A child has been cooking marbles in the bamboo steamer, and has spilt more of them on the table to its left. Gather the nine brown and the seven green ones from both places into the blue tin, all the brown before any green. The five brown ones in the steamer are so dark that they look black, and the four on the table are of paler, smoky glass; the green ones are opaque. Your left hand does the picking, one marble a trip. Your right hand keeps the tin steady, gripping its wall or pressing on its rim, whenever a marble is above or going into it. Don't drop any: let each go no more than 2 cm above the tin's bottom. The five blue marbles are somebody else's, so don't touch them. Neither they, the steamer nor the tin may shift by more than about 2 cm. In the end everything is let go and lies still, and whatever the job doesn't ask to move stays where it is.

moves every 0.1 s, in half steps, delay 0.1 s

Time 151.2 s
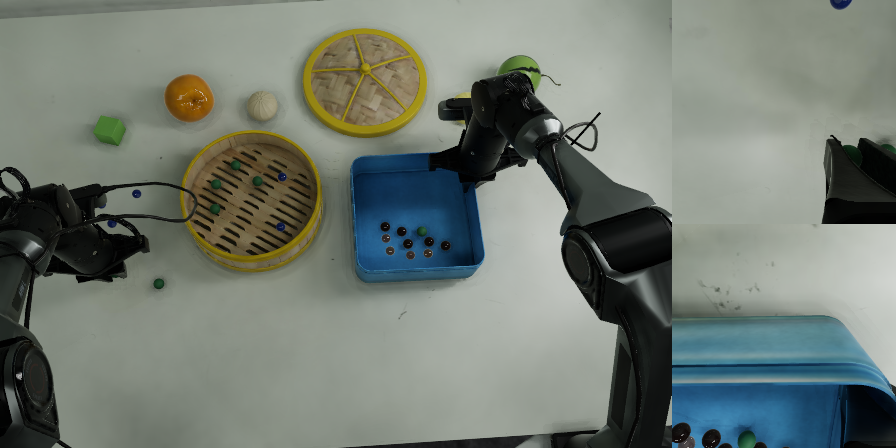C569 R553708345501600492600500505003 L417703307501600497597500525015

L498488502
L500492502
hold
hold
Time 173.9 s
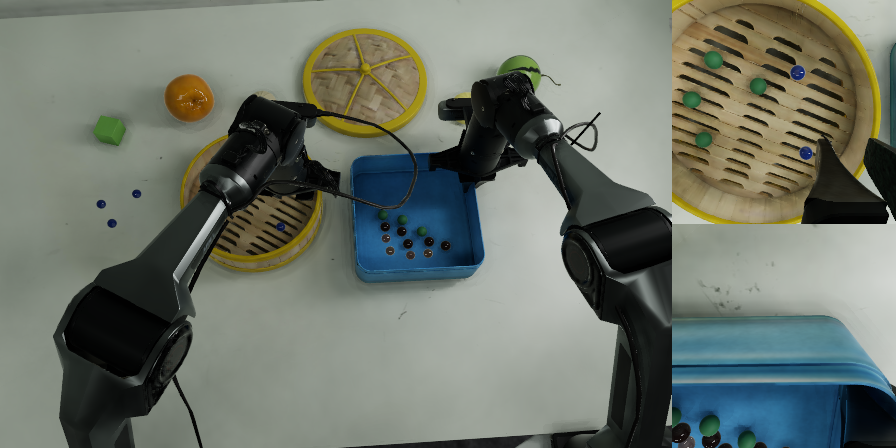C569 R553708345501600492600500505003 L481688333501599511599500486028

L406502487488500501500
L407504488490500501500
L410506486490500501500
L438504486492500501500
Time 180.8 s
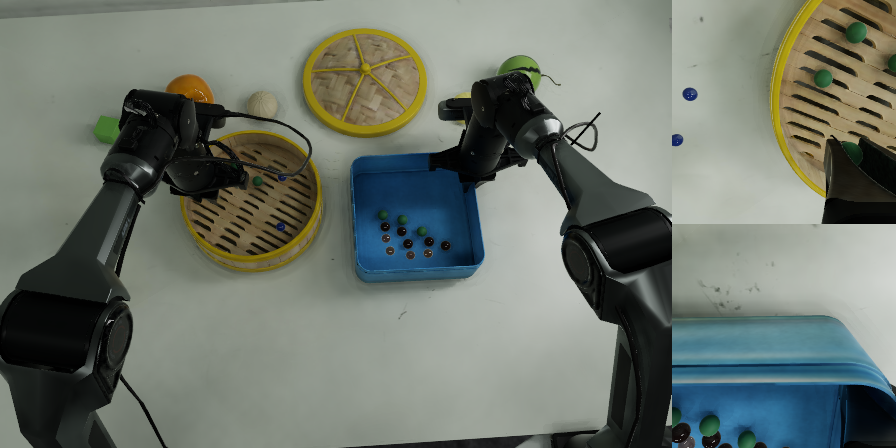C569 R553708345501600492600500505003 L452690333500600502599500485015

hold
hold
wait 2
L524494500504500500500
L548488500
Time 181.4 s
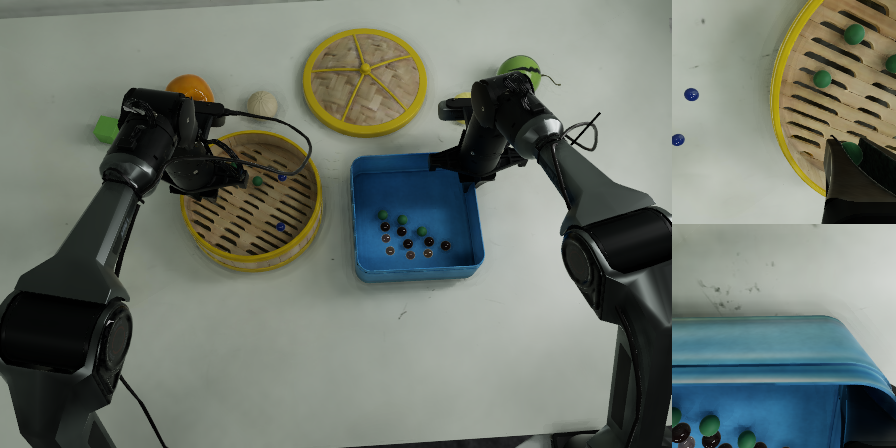C569 R553708345501600492600500505003 L452690333500600503599500485015

L574488499506498497500
L588492498506498497500
L590496498
L590498500504494498500
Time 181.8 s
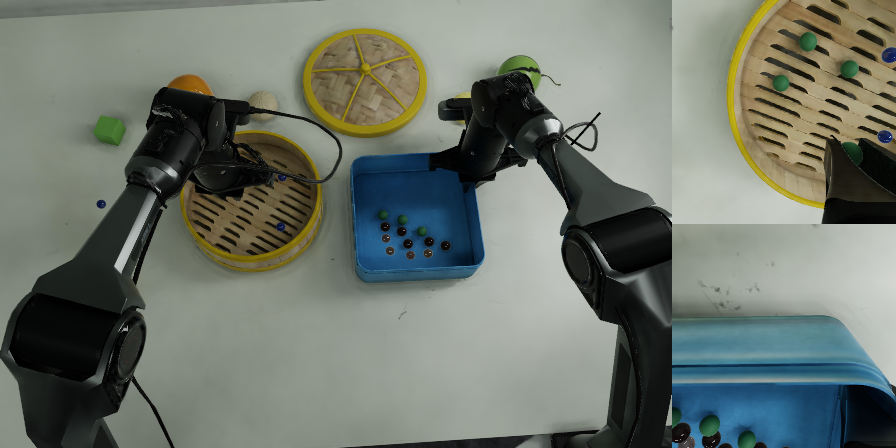C569 R553708345501600492600500505003 L461688333502600505599499486015

L590504500504492498500
L586512496502492498500
L586514496502492498500
L586514498504492498500
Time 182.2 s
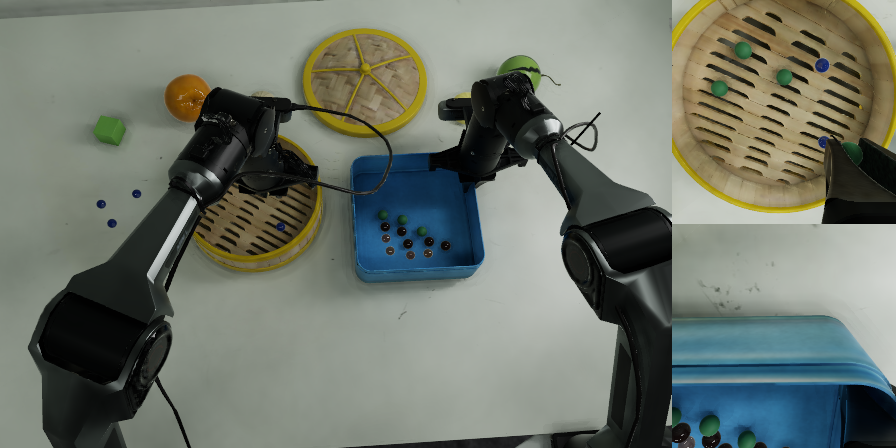C569 R553708345501600492600500505003 L478685333505599509599496490015

L586514500504490498500
L586514500504490498500
L588516500504490498500
L586518498506490497500
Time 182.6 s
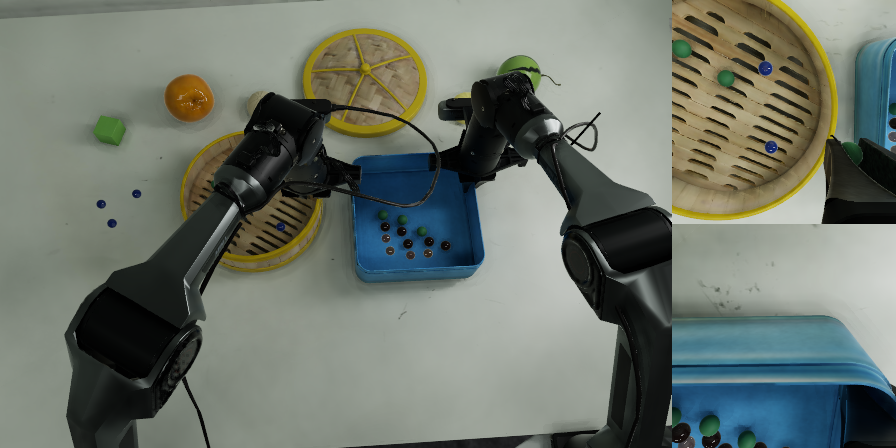C569 R553708345501600492600500505003 L493685332507599512600494495015

L586520498506490497500
L586524498506490497500
L586524500508490497500
L586530500508490497500
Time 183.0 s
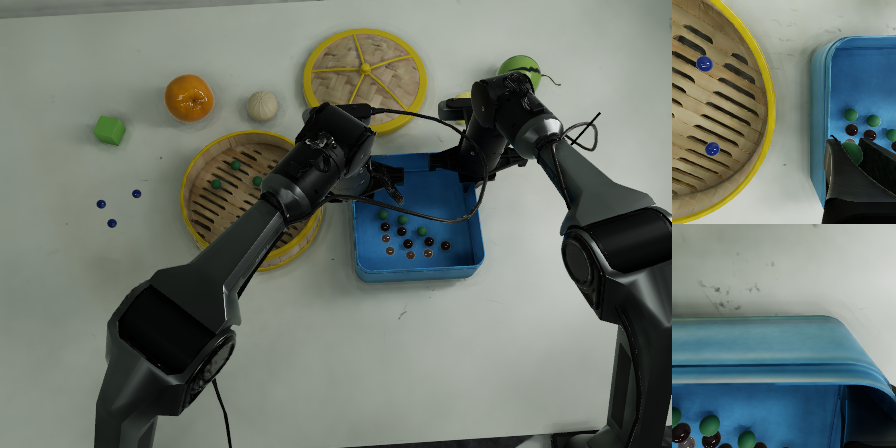C569 R553708345501600492600500505003 L507687332509598516600491500015

L587536502508490497500
L585540504508492497500
L583548502508492497500
L579554503506494499500
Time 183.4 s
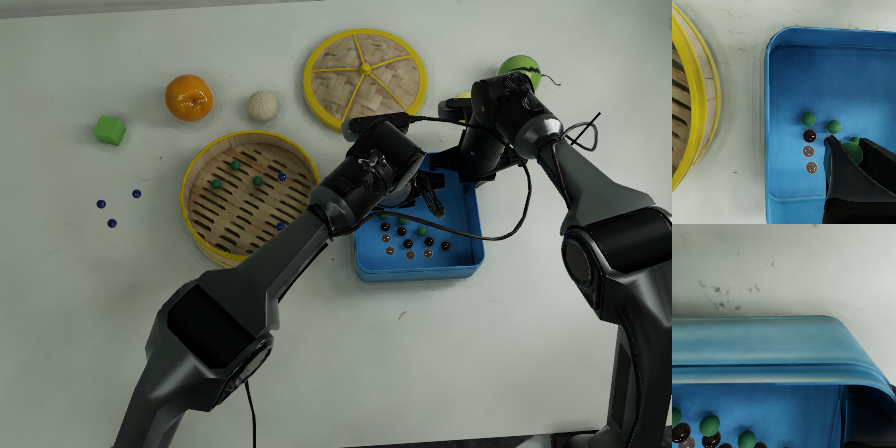C569 R553708345501600492600500505003 L521691331510598520599489505015

L566562502504494500500
L550564501
L536562501
L524554504504498502500
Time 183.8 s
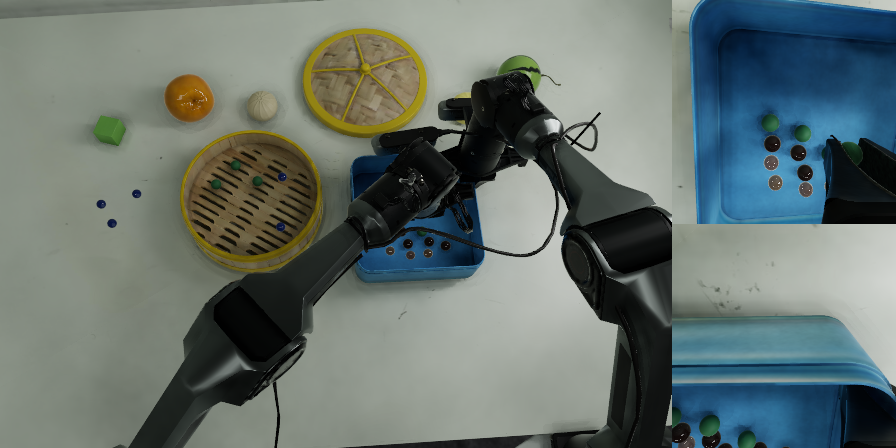C569 R553708345501600492600500505003 L530698331510597521599488508015

L518548504
L514540505
L510540501
L506542499
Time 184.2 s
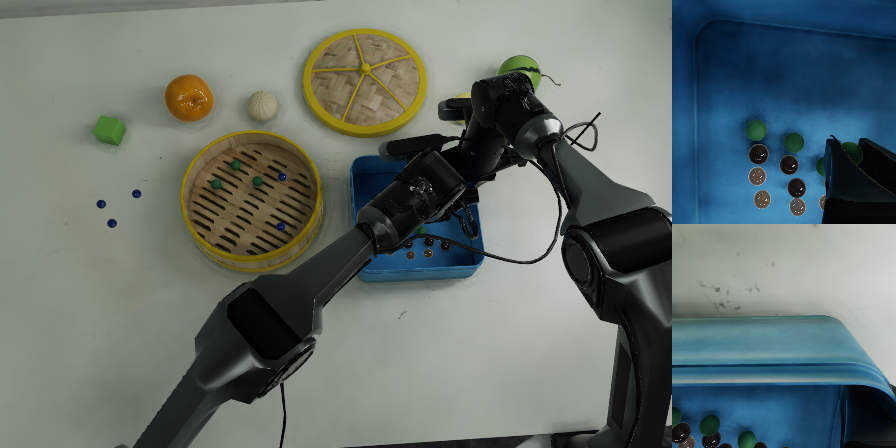C569 R553708345501600492600500505003 L534703332510597523599487509015

L506542499
L506536499
L504534498
L504534498
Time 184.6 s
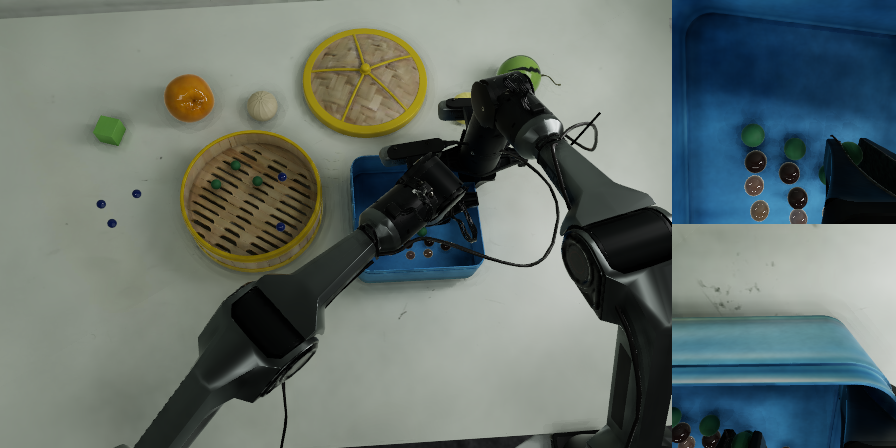C569 R553708345501600492600500505003 L534706332510597523599487510015

L504532498
L504528500500502502514
L502524498500502504507
L502522498
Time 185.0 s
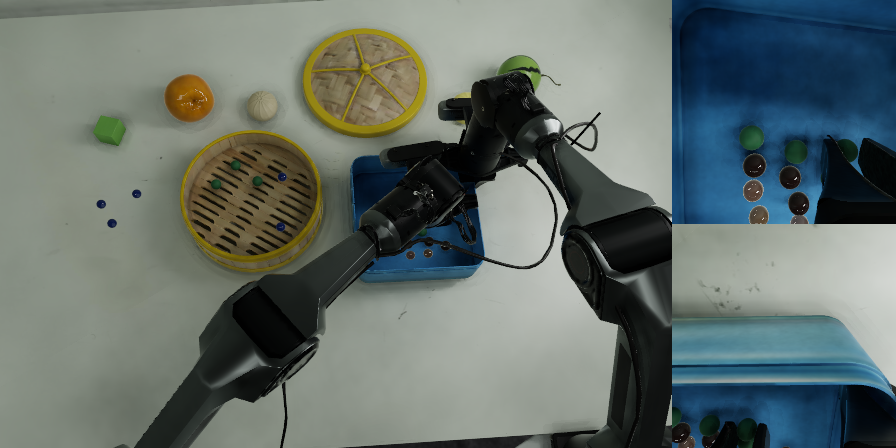C569 R553708345501600492600500505003 L534708332510597523599488510022

L502518500
L502518500
L504514500
L504508500
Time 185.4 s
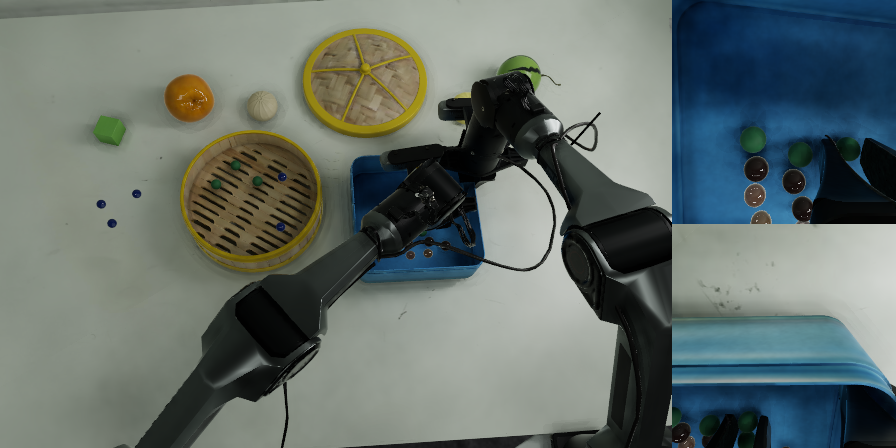C569 R553708345501600492600500505003 L534710331509597522599489509022

L504502502
hold
hold
hold
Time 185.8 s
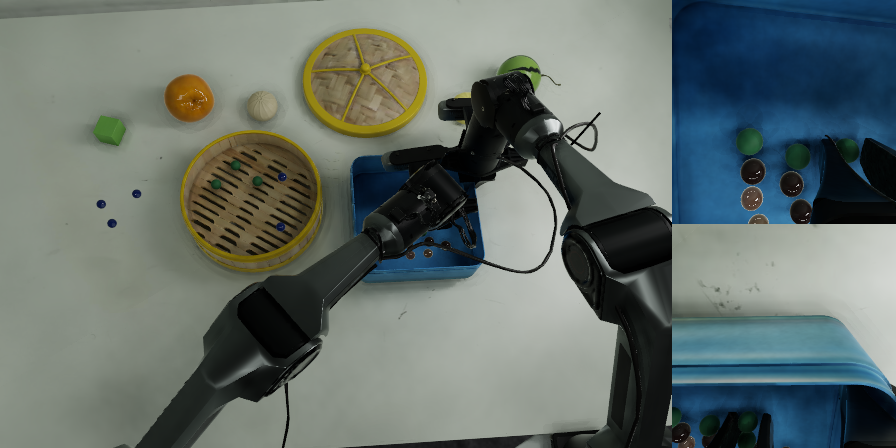C569 R553708345501600492600500505003 L534710331509597523599489509022

hold
L496480500
L494458501500500498500
L480434500
L468414501502502500500
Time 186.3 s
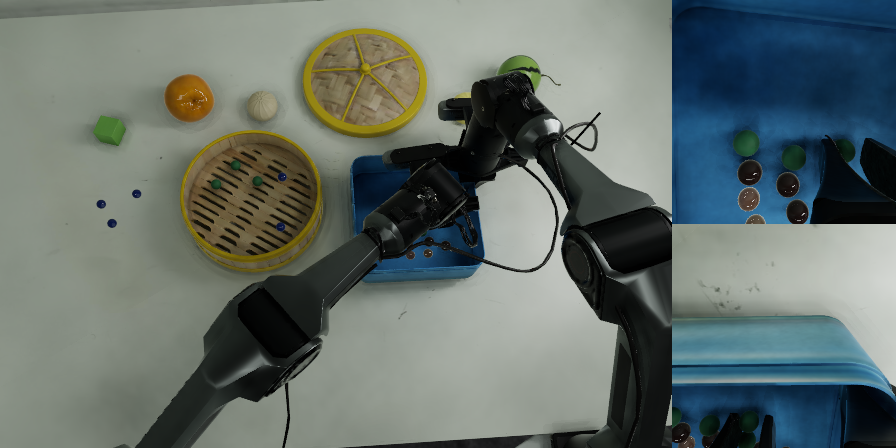C569 R553708345501600492600500505003 L535710332509597524599488509022

L448406505500504500500
L432416506
L414438508495504507506
L408452506493506507506
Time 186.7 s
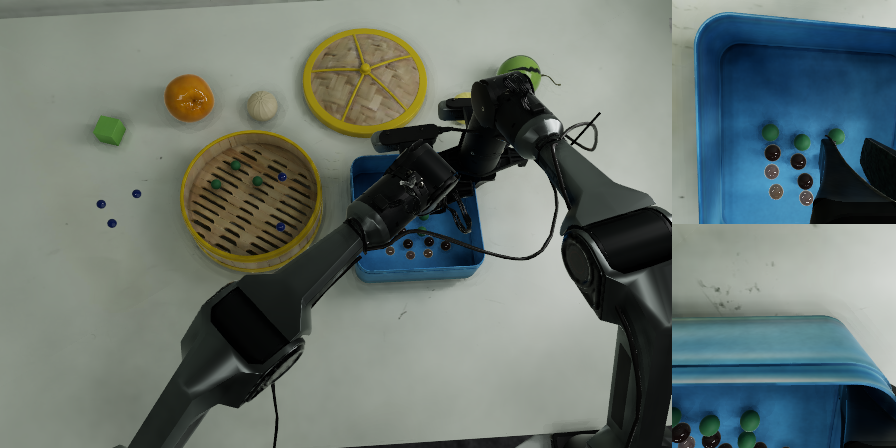C569 R553708345501600492600500505003 L530697333510596526599488507022

L408458502491508509500
L406466503491508507500
L404472501491508507500
L404478501491508507500
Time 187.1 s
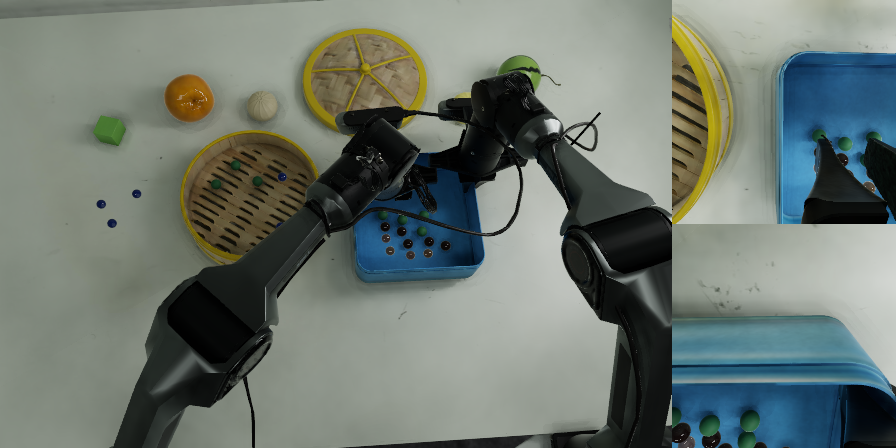C569 R553708345501600492600500505003 L515691335507597523600492504028

L404482503493508509500
L404484503493510509500
L406486503493510507500
L404488503493510507500
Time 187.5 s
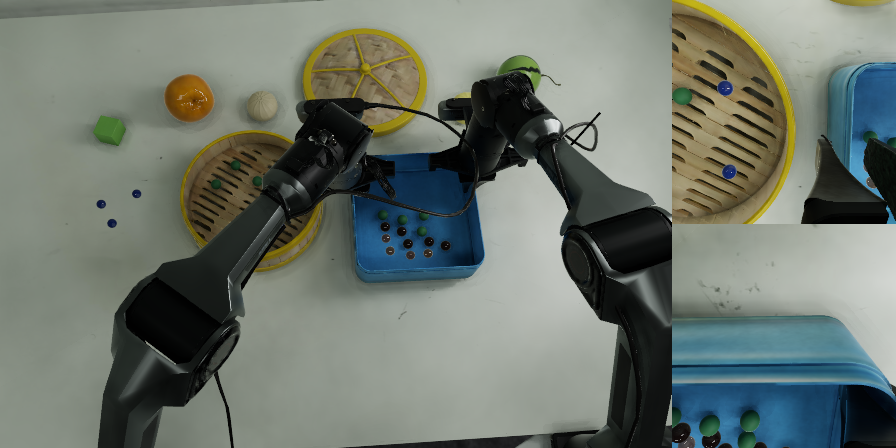C569 R553708345501600492600500505003 L500689337503598519600498500028

L404490503493508507500
L406490503493508507500
L408492502493508507500
L408494500492508505500
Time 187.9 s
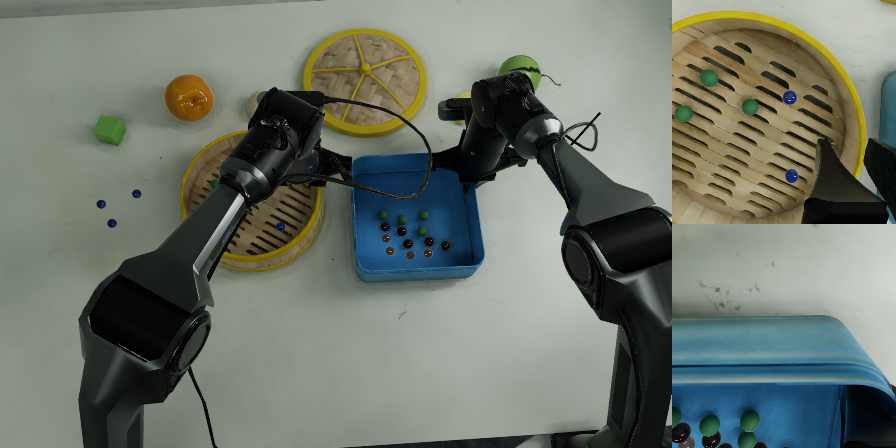C569 R553708345501600492600500505003 L485689339499599516600502495028

L407494498492508505500
L405496499492508505500
L408498500492508505500
L412500500492506505500
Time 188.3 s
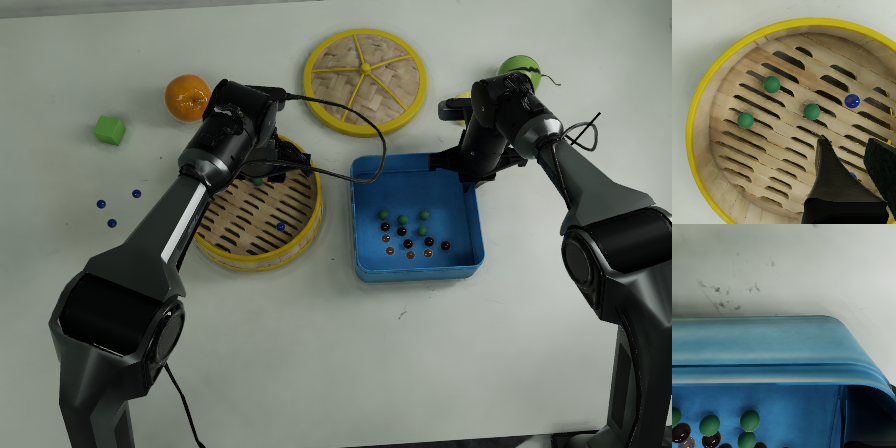C569 R553708345501600492600500505003 L470690341496599513599506491028

L440496498494504503500
L447500495494504501500
L451504492494504501500
L453506492494504501500
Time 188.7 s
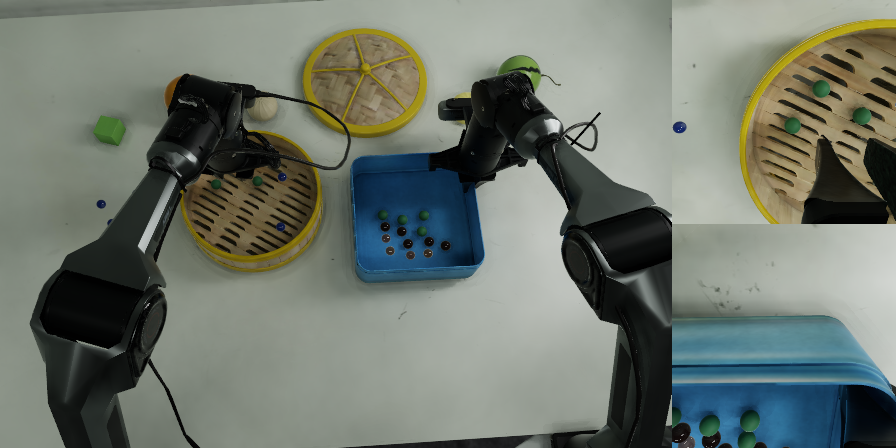C569 R553708345501600492600500505003 L460691342494599511599507489028

L457504494
L471508495
L484512495496500498500
L489514495
